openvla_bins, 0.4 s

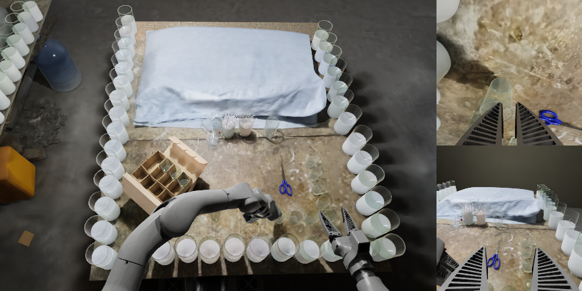R 421 248 1119, -11 -61 79, 99 -10 6, 77. L 259 288 1320, 43 29 86, -42 -77 47, 20. Camera 1361, 1 -48 -88

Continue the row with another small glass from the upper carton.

128 128 128 128 128 128 167 128 123 119 128 128 128 46
